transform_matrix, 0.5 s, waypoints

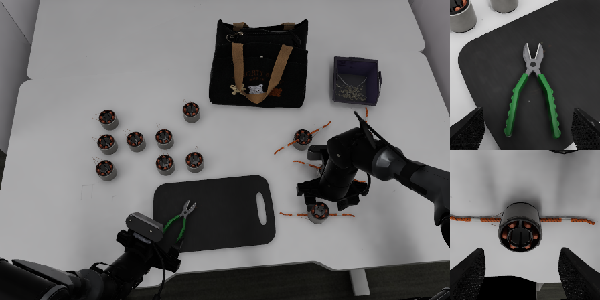R 245 -174 75, -17 3 -98, -8 -100 -2, 63. L 211 188 48, 59 -37 -72, -53 -85 0, 72. Camera -3 56 897, 44 -2 -90, -7 -100 -1
right matrix: 0.981 -0.082 -0.173 0.245 -0.078 -0.996 0.032 -0.174 -0.175 -0.018 -0.984 0.075; gripper: 0.063
left matrix: 0.608 -0.531 0.590 0.211 -0.384 -0.847 -0.367 0.188 0.695 -0.004 -0.719 0.048; gripper: 0.072

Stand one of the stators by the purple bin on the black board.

right matrix: 0.981 -0.083 -0.177 0.252 -0.081 -0.996 0.024 -0.171 -0.179 -0.009 -0.984 0.067
left matrix: 0.605 -0.537 0.588 0.209 -0.388 -0.843 -0.371 0.184 0.695 -0.003 -0.719 0.041
